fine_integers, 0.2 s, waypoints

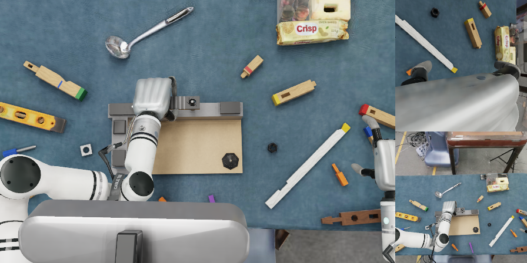R 345 -417 187, 48 34 -81, 87 -7 49, 106, tips 1 72 142, -5 164 144, -17 78 93, -35 75 87, -51 83 81. L 452 15 135, 3 -50 -87, 100 5 1, 31, tips -1 89 121, 19 118 150, 18 80 75, 34 84 73, 51 87 68. Camera 226 -42 1136, 15 0 -99, 0 -100 0
34484,-41651,18655,20131,20700,9272,10599,52,7160,14223,-536,16422,14443,-1734,7837,9308,-3454,7481,8732,-5127,8322,8133,45225,1450,13546,18691,19701,-4904,3086,-136,8885,12105,1916,11765,14995,1827,8045,7518,3376,8364,7344,5085,8658,6825

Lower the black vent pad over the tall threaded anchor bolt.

34484,-41651,18655,20131,20700,9272,10600,53,7155,14225,-536,16420,14444,-1735,7837,9309,-3454,7481,8732,-5127,8321,8132,45125,1568,13112,18715,19723,-4931,0,-132,8875,12126,1916,11818,15010,1827,8044,7519,3376,8364,7344,5084,8659,6823
